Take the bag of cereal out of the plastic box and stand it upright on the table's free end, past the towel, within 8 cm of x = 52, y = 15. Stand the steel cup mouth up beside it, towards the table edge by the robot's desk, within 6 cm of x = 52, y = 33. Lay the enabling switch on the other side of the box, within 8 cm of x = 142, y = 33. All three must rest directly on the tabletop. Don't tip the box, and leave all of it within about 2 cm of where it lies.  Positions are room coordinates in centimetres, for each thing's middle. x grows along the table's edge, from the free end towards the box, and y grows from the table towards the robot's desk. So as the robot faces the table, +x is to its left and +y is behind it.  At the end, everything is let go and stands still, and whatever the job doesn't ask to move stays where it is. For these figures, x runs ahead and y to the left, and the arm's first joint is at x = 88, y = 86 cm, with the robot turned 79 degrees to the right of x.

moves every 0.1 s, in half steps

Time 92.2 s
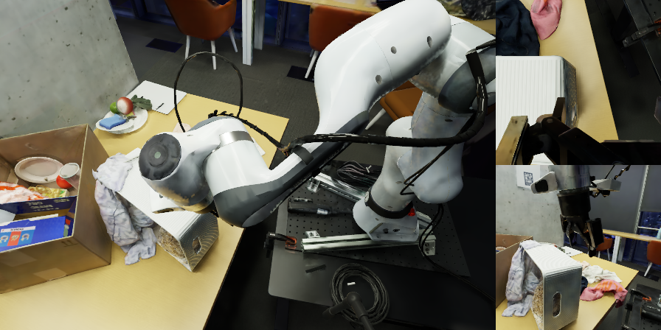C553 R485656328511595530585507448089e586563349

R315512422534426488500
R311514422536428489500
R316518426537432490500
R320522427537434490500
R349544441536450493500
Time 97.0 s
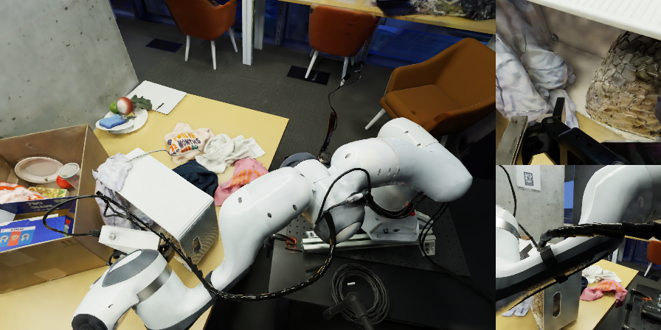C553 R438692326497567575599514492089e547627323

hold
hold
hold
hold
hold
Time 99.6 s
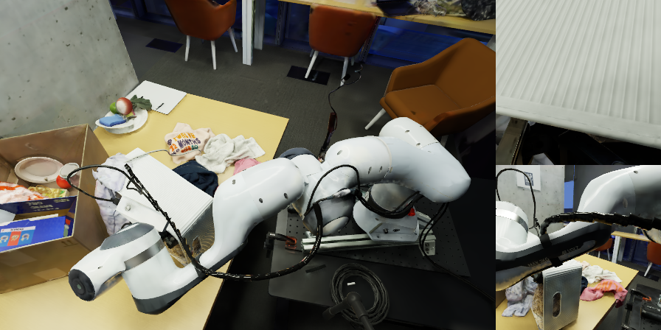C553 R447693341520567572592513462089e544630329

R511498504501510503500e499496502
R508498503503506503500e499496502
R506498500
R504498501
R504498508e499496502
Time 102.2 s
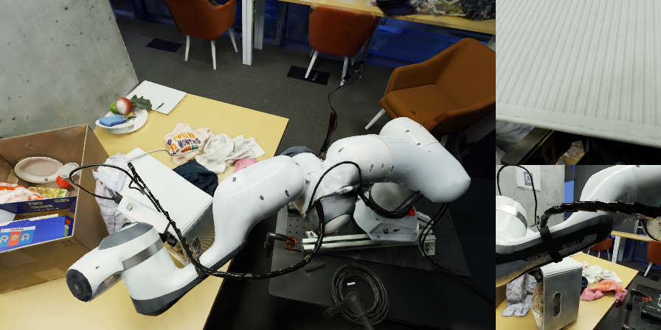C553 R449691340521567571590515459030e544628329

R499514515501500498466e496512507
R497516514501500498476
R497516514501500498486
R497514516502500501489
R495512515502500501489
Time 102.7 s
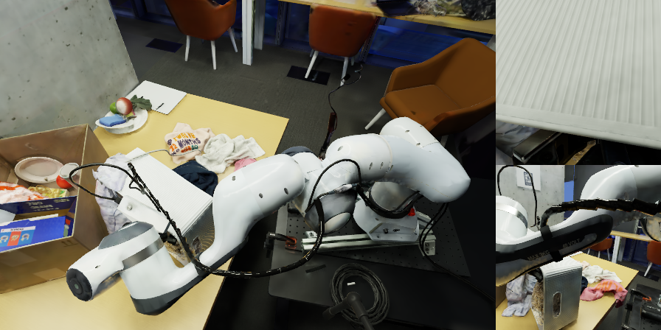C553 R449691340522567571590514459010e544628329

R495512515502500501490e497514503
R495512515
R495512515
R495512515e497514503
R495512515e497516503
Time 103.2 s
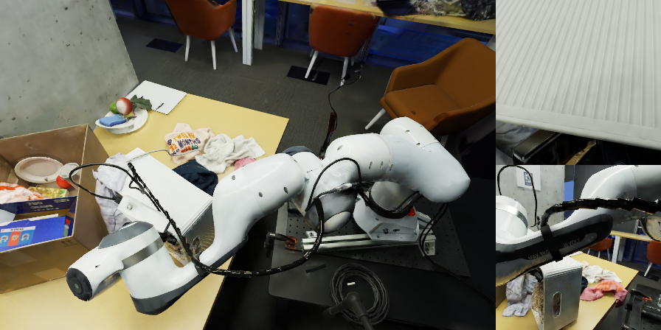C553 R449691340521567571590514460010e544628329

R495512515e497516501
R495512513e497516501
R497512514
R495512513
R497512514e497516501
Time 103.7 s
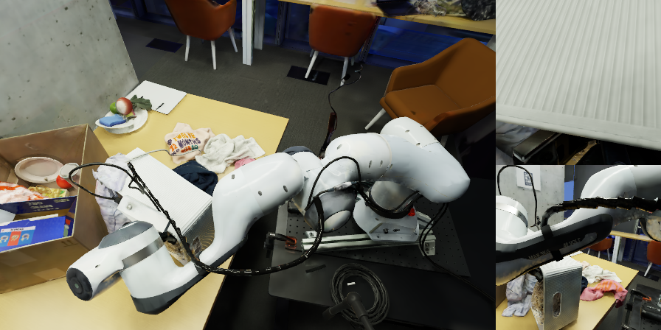C553 R449691340521567571591514460010e544627330

R497512514
R498512512e498516499
R498512512e498518499
R498512512e499518497
R498512512e499518497
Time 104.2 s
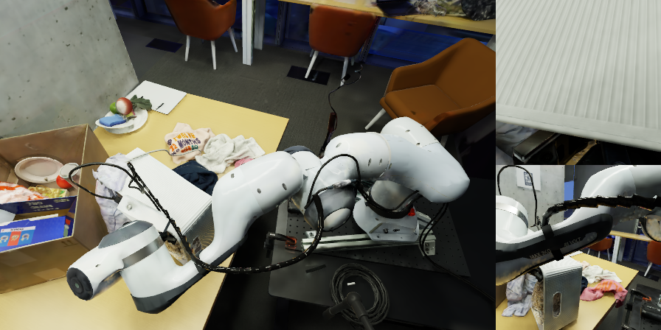C553 R449691340521567571591514460010e544627330

R496512507e499520497
R493510502504498501491e499518496
R490506486503494503491e501514490
R484502471503488503491
R484494454504484506491
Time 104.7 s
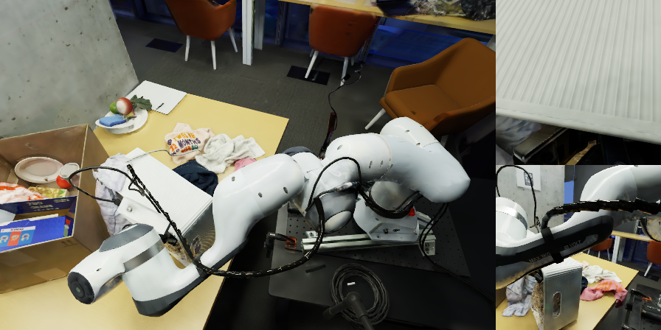C553 R449692339520567572591514462009e544627329

R483488439506484508491
R480478423505480510491
R479470414505476510491e517492462
R464458409502468511492e519484464
R453448410501460509492
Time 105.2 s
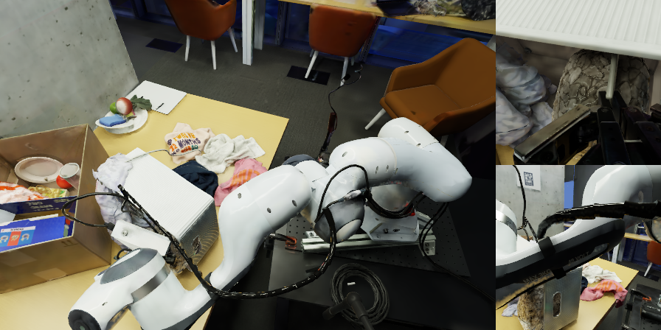C553 R445692323506568573595519474009e547627323

R438428417492454506492
R431414423481450500492
R435390444475454498492e506420519
R443372461474458495492
R460384482479468495492
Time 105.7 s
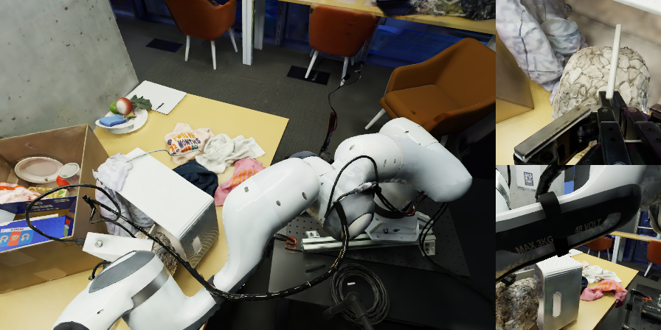C553 R434680309487578562598519497008e548621322

R475404493485476495492
R488440498491486495492
R496468499496490494492
R501484496498494495492
R501488496499494497492
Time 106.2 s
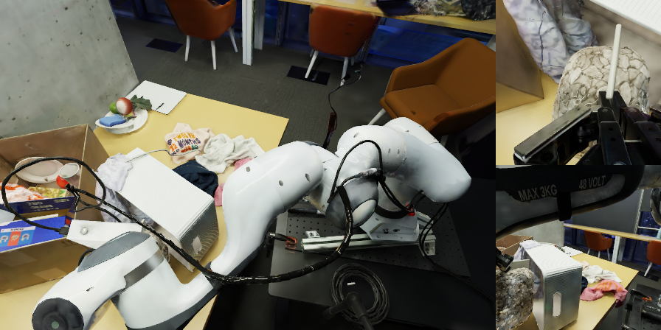C553 R432672309484580557598517503008e548615325

R499486497
R499482497
R498478499
R499480502
R499486502
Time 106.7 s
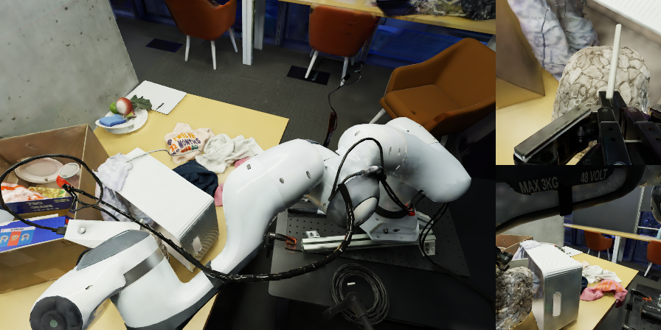C553 R431670308483581556598517505008e549614325

R501496503
R502504501
R502506501
R502504501
hold
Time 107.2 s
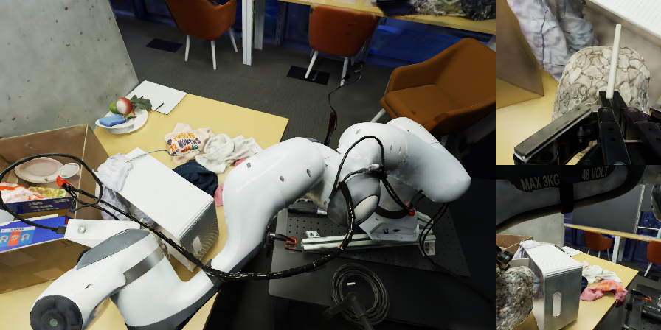C553 R432670308483581556599516505008e549613325

hold
hold
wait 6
R501488498500498500492
R501474498500494500492
R504432495500484500492
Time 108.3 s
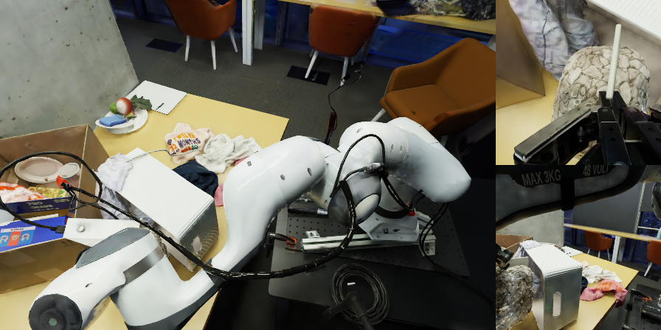C553 R432669308482581556598517506008e549611326

R508396494499476497492
R515352494501464496492
R518324496502458494492
R522312497502454494492
R524312498504452495492
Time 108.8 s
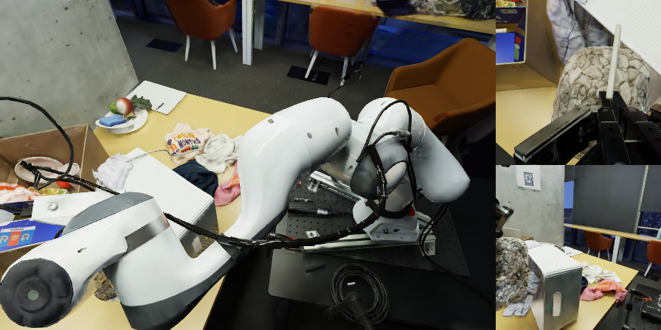C553 R433640306472582549595517526008e555594331

R531330509504456493492
R538348519503460492492
R556382547503472492492
R573408570500482494492
R594438602502492494492
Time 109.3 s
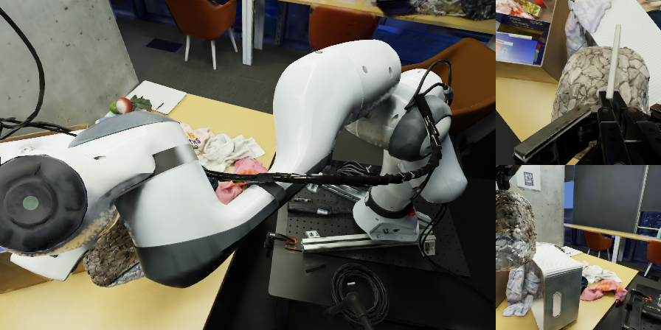C553 R441612311465583544589515543008e568577339

R611458627501500496492
R618476649503504497492
R619486659504506499492
R610494667504506499492
R599498672506506502492
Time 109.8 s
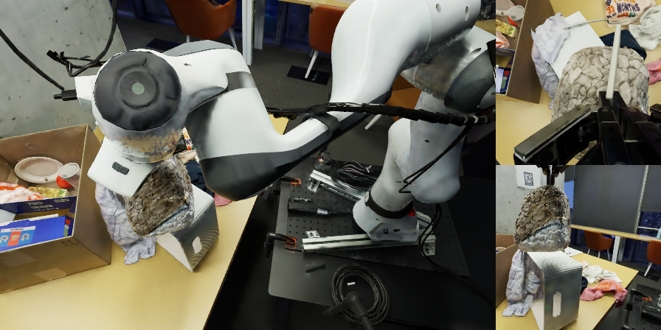C553 R459607338468582548592513538008e591560350

R590500675506506502492
R582500674503506503492
R575502670503504503492
R568502665502504505492
R559510660502502505492
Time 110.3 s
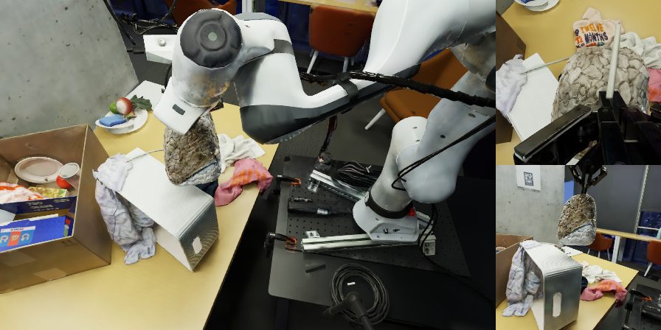C553 R474609372471579554594513531008e611554354

R551516657502502505493
R541526656
R533532657504500506493
R522540658507500504493
R513546659509500505493
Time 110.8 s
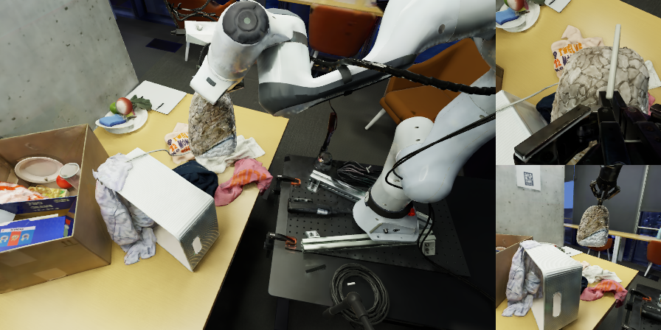C553 R485619403473579555595515526008e620554356

R505554658509498503493
R498558660509498503493
R493562662509498503493
R485566666509498503493
R482568669509498503493
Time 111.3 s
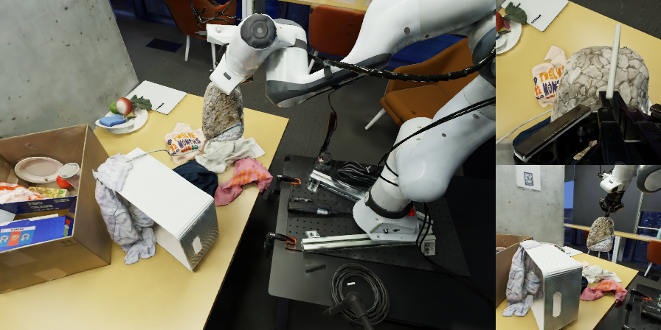C553 R491634432473577558596516524008e616554360

R480568673511500504493
R480568675511500504493
R477568676511502504493
R472566681511502504493
R468566686511504504493
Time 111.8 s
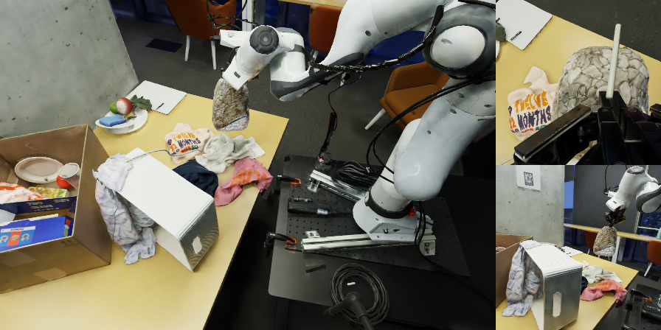C553 R496650461474575561596516522008e604557370

R464566691513504505493
R464568695513504505493
R463574688513502505493
R461580679513500505493
R459588655514500503493
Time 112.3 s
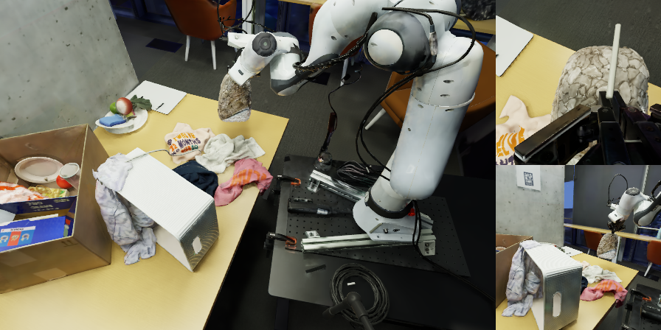C553 R499666489476573563597517518008e589565384

R456596635514498503493
R452604608512496502493
R450610589512496502493
R452596572510494501493
R452580560510494501493
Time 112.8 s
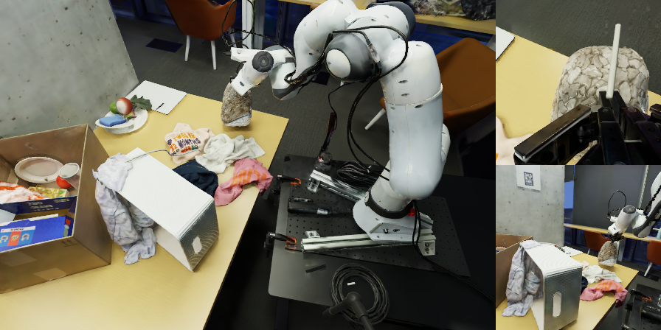C553 R500688502476573564597517516008e577578395

R450554548512494502493
R450532540512494502493
R450514534513494500493
R455512527511494499493
R461512522509494499493
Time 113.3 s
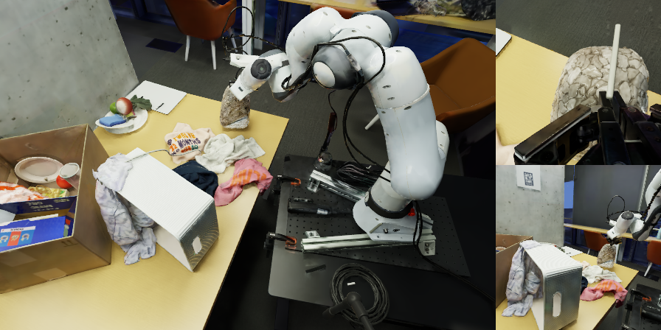C553 R498694505476572565597518516008e571584397

R463512521509494499493
R466510520509492499493
R466510520509494499493
R466510520507494498493
R466510520507494498493
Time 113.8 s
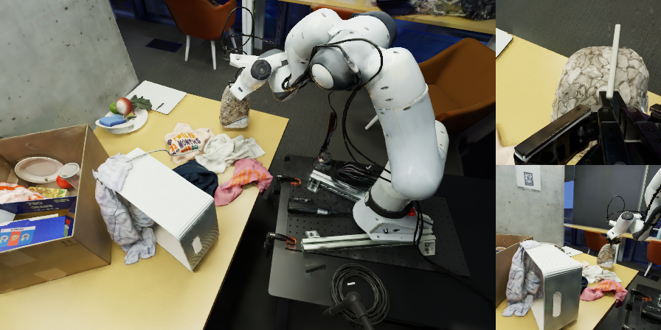C553 R498694505475571566597518517008e570585397

R468510519507494498493
R471510516505496498493
R479508512
R485506507
R490506505
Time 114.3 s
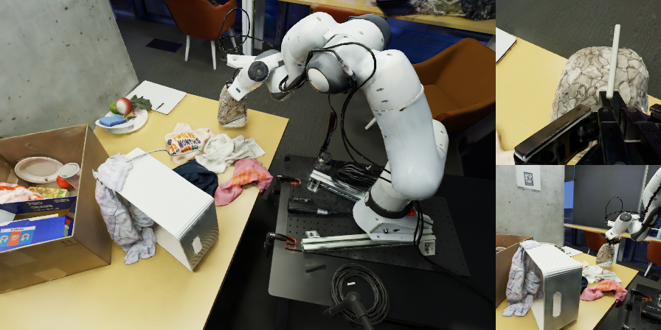C553 R495694507474570567597517519008e569588398

R490506505
R492506504
R495504502
R497504501
R498504499
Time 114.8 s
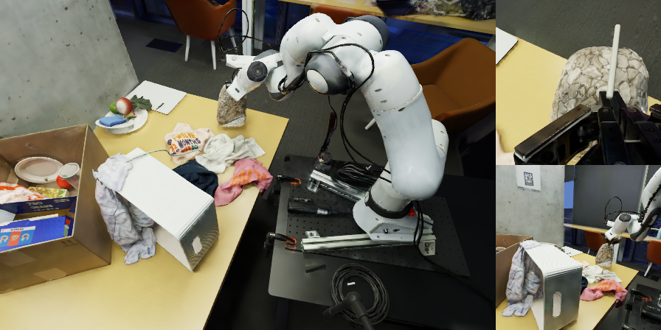C553 R494694508474569567597517520008e568588398

R500504500
R500504500
R500504500500500500528
R500504500500500500528
R500504500500500500526
R504504499500500500517
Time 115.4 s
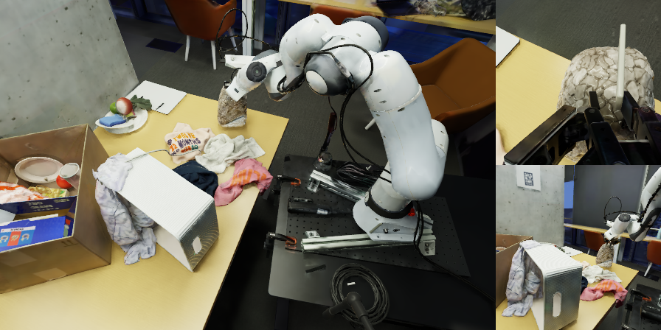C553 R493695508474569567596517520032e568589398

R508504501500502500507
R509504499
R509502499
R507502498
R507502498
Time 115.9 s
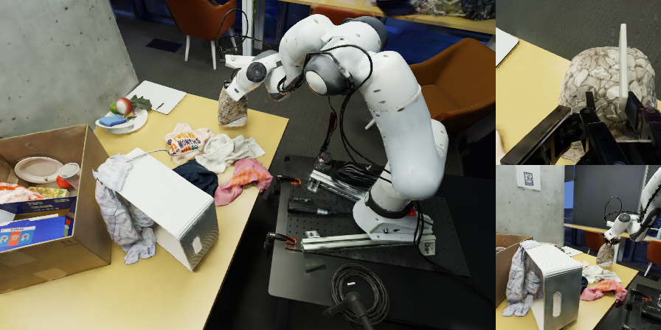C553 R493695508474569567597517519036e567589398

R505502498
R505502498
R505502498
R505502498
R505502498
R505502498
R505502498
R505500498
R505500498
R505500498
R505500498
R508490488500500500505
R513478479500498500505
R525456453499504502516
R538434433498510506512
R554432417496526518515
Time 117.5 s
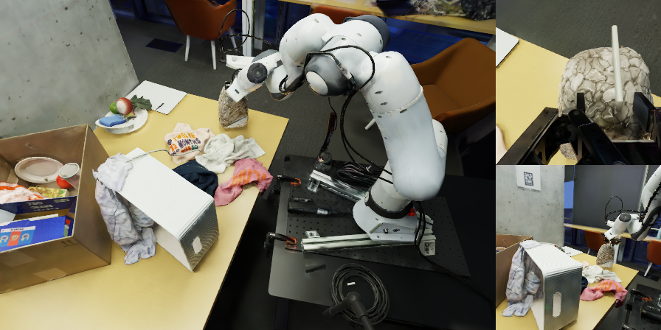C553 R494693504474569568597519517053e567586395

R553438425497530520506
R572450421498548531505
R586466417496566543505
R599478409496582554505
R604482401496590562510
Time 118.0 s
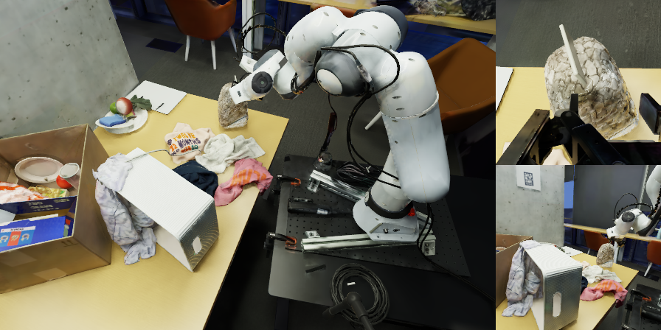C553 R505690493483566574589542482064e570577384

R608482395495594564505
R611482394494594566509
R612482395494594566505
R615486394494596566509
R616488392492596565505
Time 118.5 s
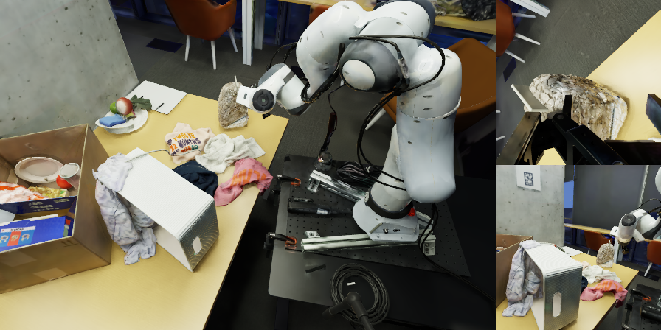C553 R521691478502564577540570441077e578568375

R612492389492596565508
R611494388492596565500
R609498387497594564507
R609502387501594564500
R607508385506594561505
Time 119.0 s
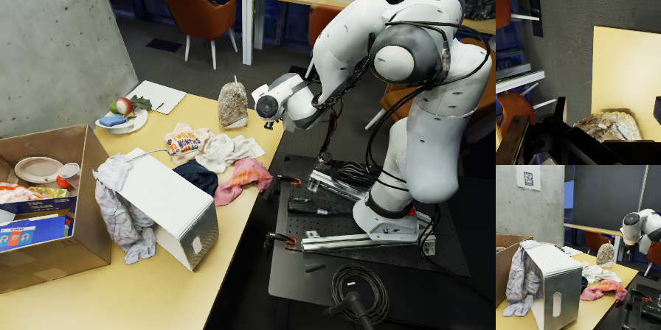C553 R538693464518569570469572438087e588562372

R606512384509594560500
R601518385514594558500
R599522384517596555500
R599528386522596552500
R596530387525596549500
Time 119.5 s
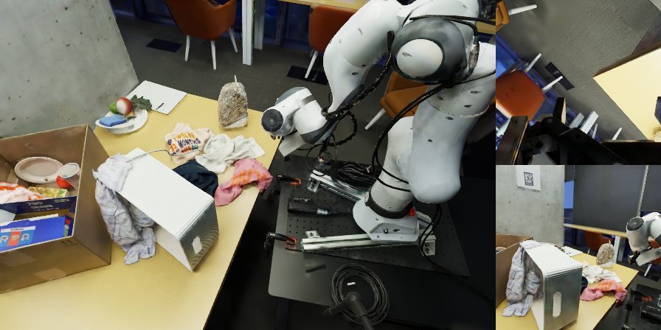C553 R553700447532571563417553482089e594559370

R598532388525598549500
R597532390526598547500
R596532393527596545500
R595532395525592545500
R595532404525582538500
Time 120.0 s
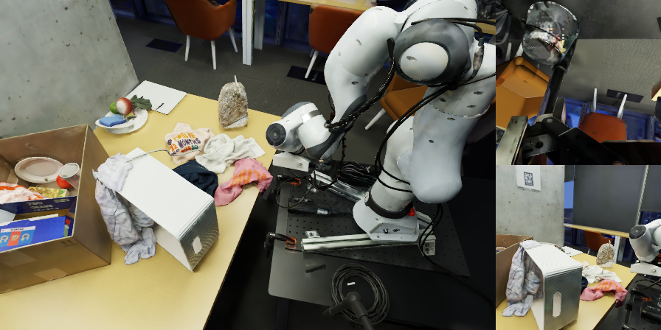C553 R568708432545573552413521544089e593559368

R593530409522572533500
R589532421518558527500
R582536427516548522500
R572544451507532515500
R566550474503518510500
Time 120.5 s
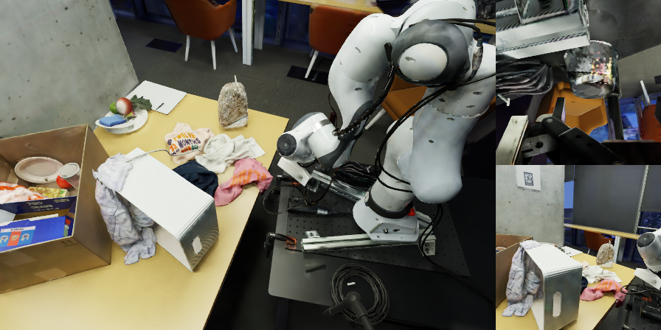C553 R581715422550573546432501573089e592560368

R551544494499508504500
R542536502
R525522496
R513512492
R506506489
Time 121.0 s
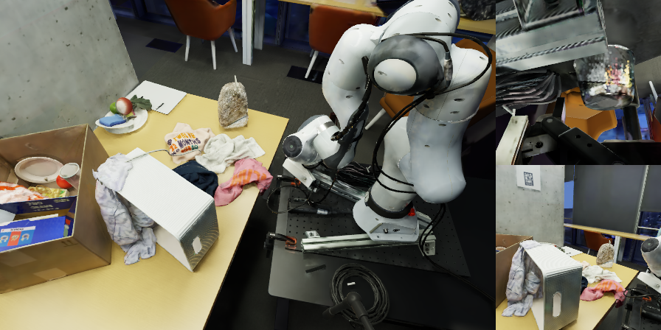C553 R587720423551574544434500575089e584563367

R504502489
R504502489
R506500489
R506500489
R508500490
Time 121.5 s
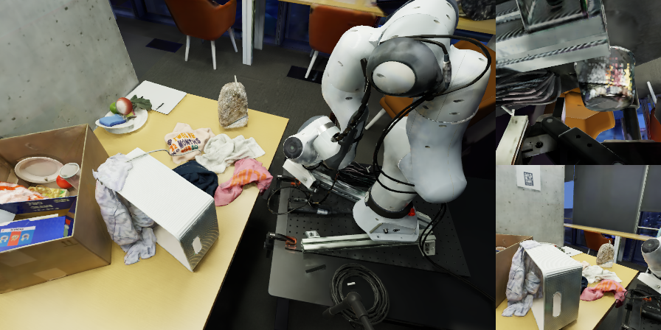C553 R587721423551574545433500575089e584563366

R505500491
R502500494
R499498496
R499498497
hold
